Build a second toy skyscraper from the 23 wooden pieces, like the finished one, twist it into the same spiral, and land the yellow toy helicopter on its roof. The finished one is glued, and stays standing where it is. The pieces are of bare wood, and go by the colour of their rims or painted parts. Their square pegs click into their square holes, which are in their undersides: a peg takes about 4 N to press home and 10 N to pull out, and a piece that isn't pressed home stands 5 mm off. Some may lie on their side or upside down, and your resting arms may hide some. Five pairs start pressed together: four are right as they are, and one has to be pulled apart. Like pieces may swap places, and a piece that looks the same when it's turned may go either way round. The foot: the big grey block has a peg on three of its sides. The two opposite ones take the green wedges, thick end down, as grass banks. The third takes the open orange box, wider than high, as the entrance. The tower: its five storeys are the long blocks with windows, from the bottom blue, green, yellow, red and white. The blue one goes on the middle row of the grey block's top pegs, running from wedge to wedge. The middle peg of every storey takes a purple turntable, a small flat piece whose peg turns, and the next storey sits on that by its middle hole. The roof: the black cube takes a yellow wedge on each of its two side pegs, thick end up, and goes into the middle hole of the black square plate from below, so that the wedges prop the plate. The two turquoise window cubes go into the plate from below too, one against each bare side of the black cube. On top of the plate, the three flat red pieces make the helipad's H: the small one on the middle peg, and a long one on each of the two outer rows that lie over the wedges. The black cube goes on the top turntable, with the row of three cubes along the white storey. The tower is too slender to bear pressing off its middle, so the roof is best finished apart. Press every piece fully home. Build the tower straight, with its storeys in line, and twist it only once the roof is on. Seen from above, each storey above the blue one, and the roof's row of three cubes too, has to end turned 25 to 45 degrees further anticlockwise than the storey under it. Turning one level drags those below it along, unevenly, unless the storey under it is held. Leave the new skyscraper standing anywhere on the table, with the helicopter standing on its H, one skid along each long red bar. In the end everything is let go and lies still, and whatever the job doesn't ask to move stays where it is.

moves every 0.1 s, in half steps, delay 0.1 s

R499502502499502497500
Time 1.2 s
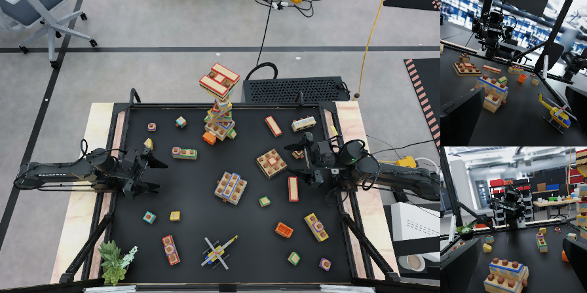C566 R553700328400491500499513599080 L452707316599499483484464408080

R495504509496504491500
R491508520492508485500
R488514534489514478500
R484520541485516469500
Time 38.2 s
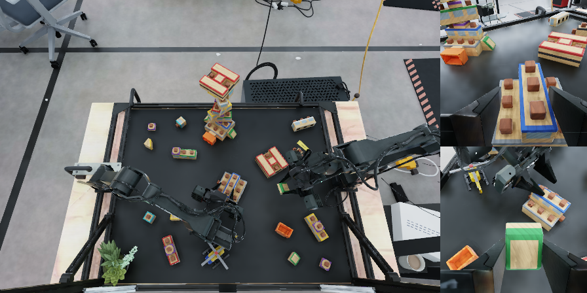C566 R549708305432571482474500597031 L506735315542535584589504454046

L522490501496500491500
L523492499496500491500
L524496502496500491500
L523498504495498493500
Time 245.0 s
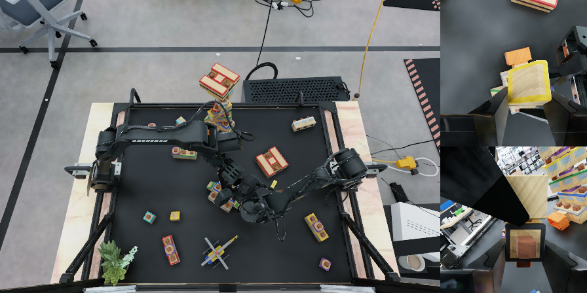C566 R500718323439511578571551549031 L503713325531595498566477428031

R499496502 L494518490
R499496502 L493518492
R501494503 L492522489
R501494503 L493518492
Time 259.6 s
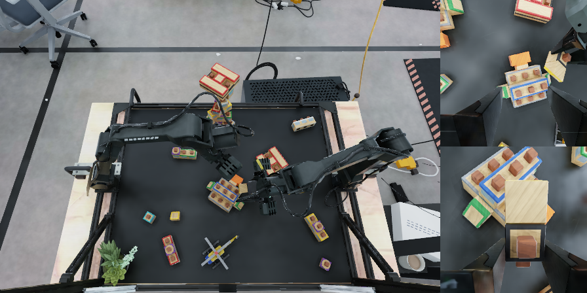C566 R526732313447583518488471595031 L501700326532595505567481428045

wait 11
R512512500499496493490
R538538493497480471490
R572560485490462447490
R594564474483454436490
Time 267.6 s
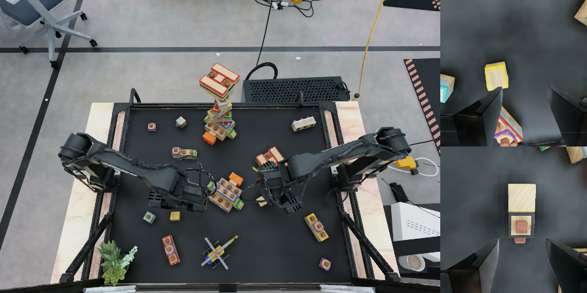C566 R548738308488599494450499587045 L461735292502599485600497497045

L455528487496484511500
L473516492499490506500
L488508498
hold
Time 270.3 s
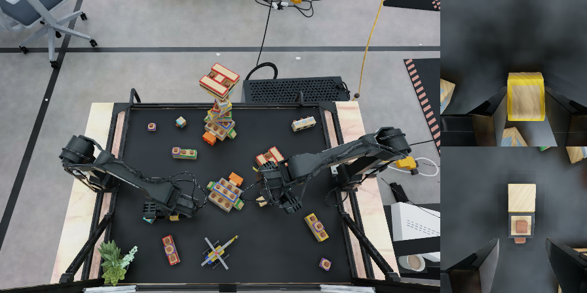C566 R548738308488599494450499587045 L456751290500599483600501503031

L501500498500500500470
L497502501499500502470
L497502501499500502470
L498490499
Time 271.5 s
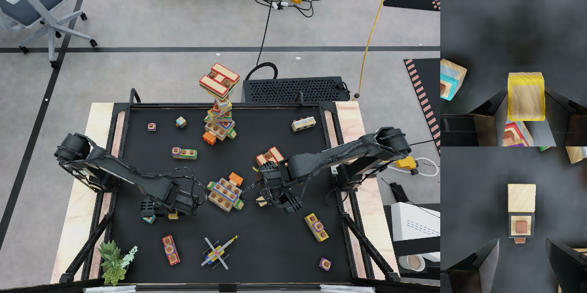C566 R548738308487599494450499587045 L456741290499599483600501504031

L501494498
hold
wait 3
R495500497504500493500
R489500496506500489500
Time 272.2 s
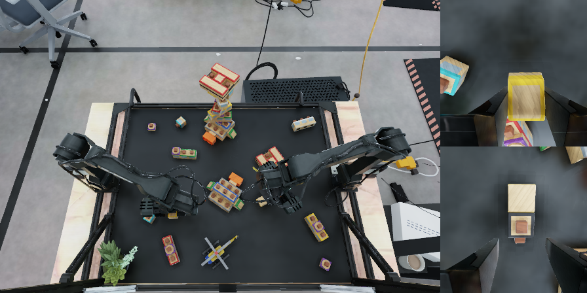C566 R547738308490599495450499587045 L456740289499599483600501504031

R486498492506500489500
R488500493502500492500
R491500495502500492500
R491500495504500493500
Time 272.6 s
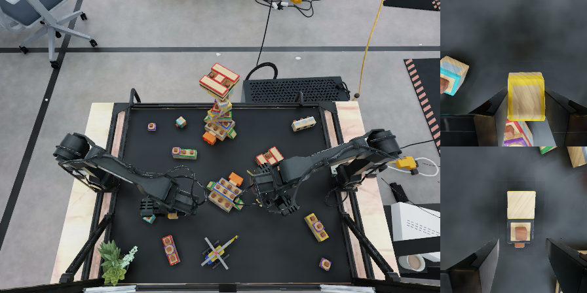C566 R545738307495600497450500587045 L456740289499599483600501504031

R493500496505500491500
R490500497504500493500
R495500497
hold
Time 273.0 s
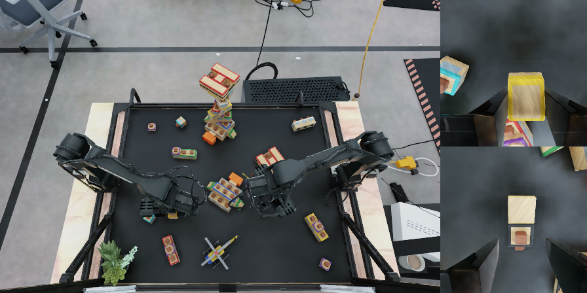C566 R544738306500600500450500587045 L456740289499599483600501503031

hold
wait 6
R501524503
R502546501
R502556501
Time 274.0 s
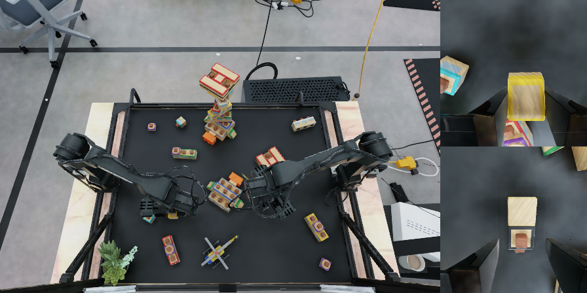C566 R544743306500600500450500587045 L456740289499599483600501503031

R500550500
R500536500
R499522502
R498512499
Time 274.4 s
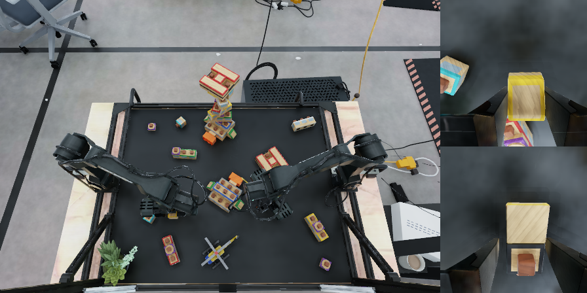C566 R544750306500600500450500587045 L456740289499599483600501503031

R501508498
R502504501500502500460
R502502501500500500460
R500500500498500499468
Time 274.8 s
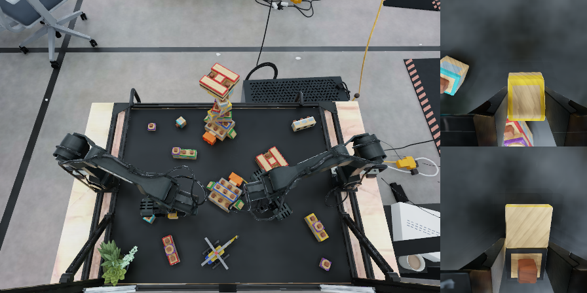C566 R544751306500600500451500587031 L456740289499599483600501503031

R500500500498500499470
R498500499500500500470
R501500498500500500470
R500488500
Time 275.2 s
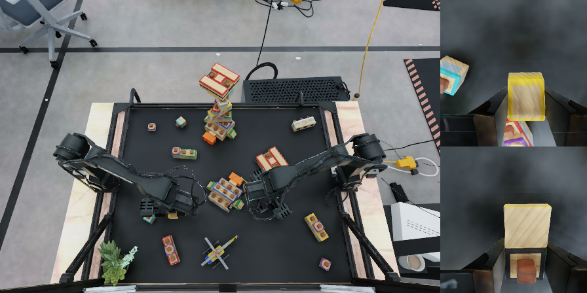C566 R544751306500600500450500587031 L456740289499599483600501503031

R502474501
R500450500
R500434500
R498454499
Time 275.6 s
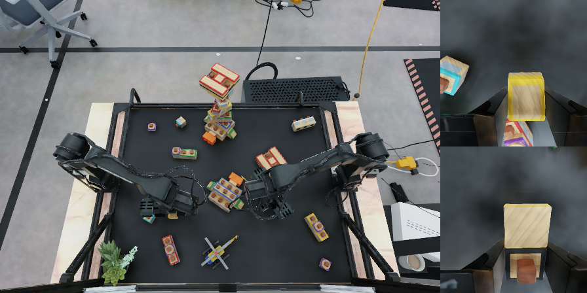C566 R544743306500600500450500587031 L456740289499599483600501503031

R501486498
hold
hold
hold
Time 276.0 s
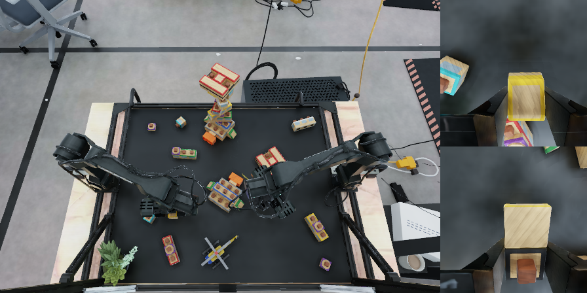C566 R544741306500600500450500587031 L456740289499599483600501503031

hold
R497498501
R494498503502494501490
R490496506505488503490
R486498508509482505490
R482498513511476504490
R474494513514470503490
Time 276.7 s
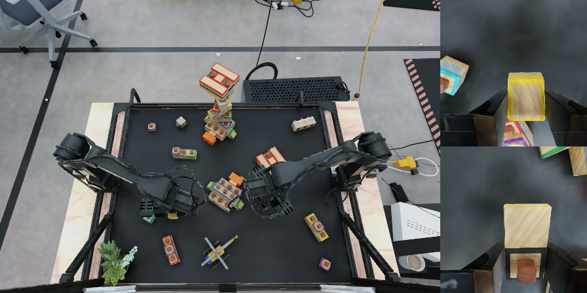C566 R542740308497600505441495580031 L456740289499599483600501503031

R471492516517464502490
R469490519520460502490
R466490520522456501490
R463486521527454501490
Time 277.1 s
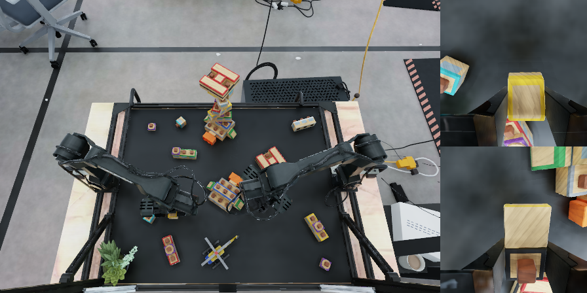C566 R535738312493598516421485560031 L456740289499599483600501503031

R461486522528452499490
R456482522530450496490
R458482523531448494490
R458480523534448491490
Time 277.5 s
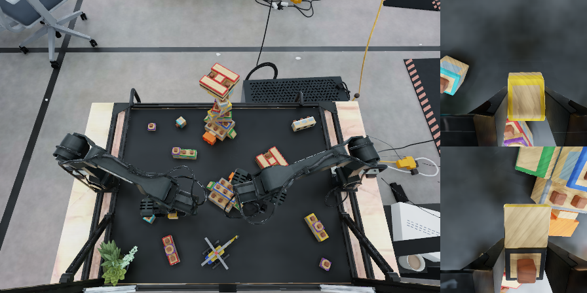C566 R527735316486594531406478526031 L456740289499599483600501503031

R458478523535450490490
R457476520536450488490
R459472521537450486490
R459472516539452483490
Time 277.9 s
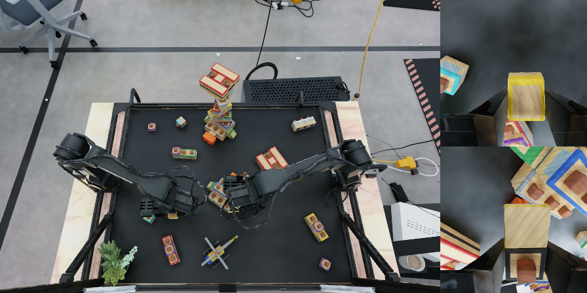C566 R519731320479586547402484486031 L456740289499599483600501503031

R459472516539456483490
R462472516538458480490
R466472513538460480490
R467472510537464479490
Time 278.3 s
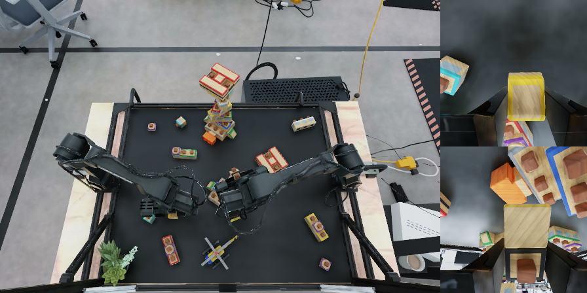C566 R511725323473575560411504455031 L456740289499599483600501503031

R470472509535468478490
R472474510532472479490
R476476507531474481490
R479480505528478481490
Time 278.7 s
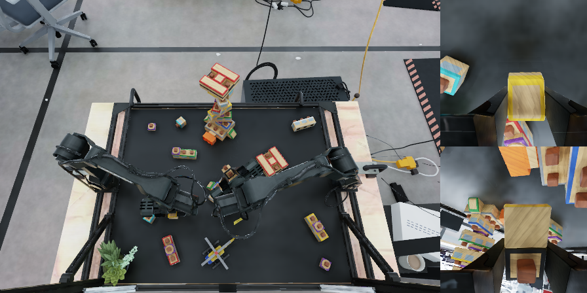C566 R505720325469564570424528441031 L456740289499599483600501503031

R483482502526480482490
R486484501519484485490
R487488502516490488490
R490488501511492492490
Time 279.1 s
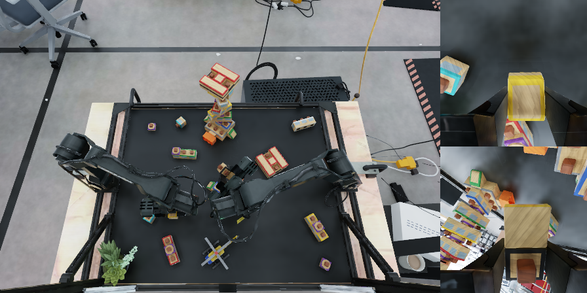C566 R501717326466557575435544437031 L456740289499599483600501503031

R496496503507496495490
hold
hold
hold
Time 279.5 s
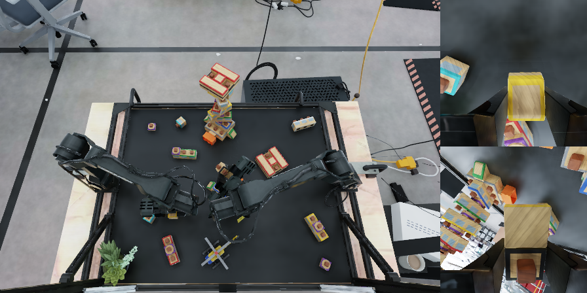C566 R501716326466556576437547438031 L456740289499599483600501503031

hold
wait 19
L500488500
L500480500
L500472500
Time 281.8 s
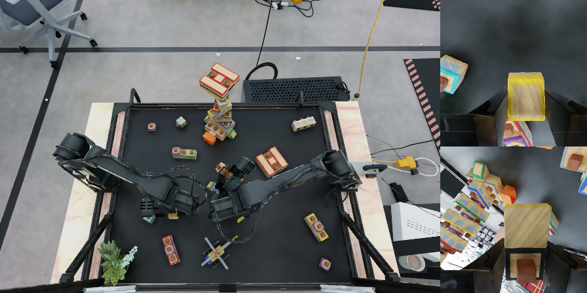C566 R501716326466555576438547438031 L457738289500599483600501503031

L500470500
L500468500
L502470501
L502480501
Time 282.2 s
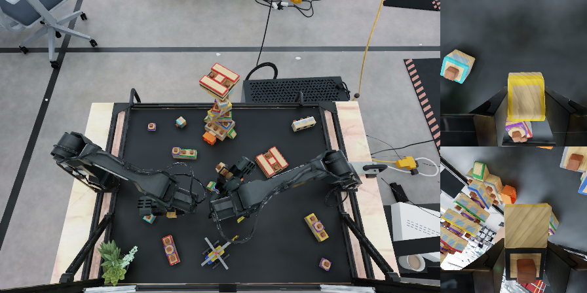C566 R501716326466555576438547438031 L456732289499599483600502503031

L501494498
hold
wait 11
L514492508495492493490
L547470523480472478490
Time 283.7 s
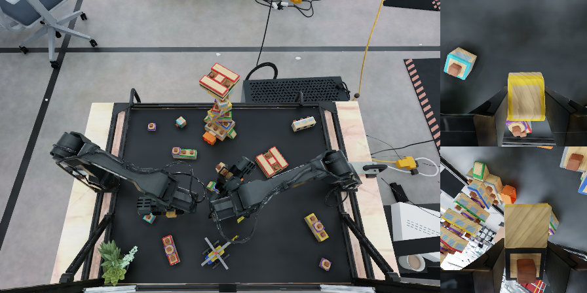C566 R501716326466555576438547438031 L457731290501598482600500504031

L585440549462448461490
L602410576454434447490
L594394595455436444490
L569398595464448449490
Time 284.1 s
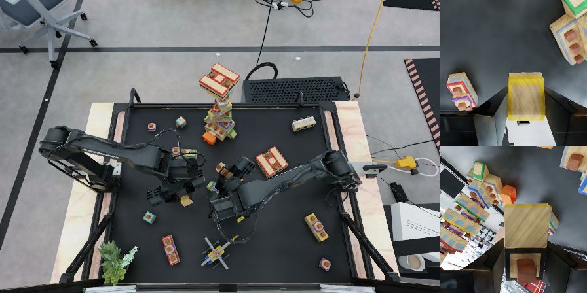C566 R501716326466555576438547438031 L475716303543584466585476547031

L540428565476468464490
L514470528490488485490
L502492505
hold
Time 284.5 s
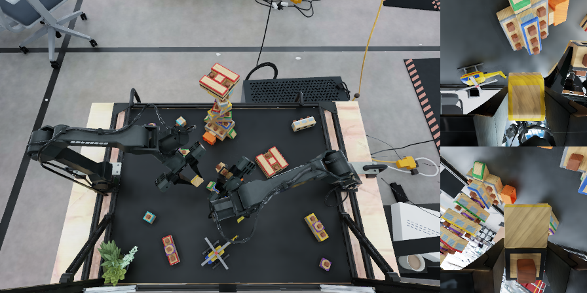C566 R501716326466555576438547438031 L480707312560572465573470561031

hold
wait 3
L519492511502498492490
L559480539503496474490
L586468563505494462490
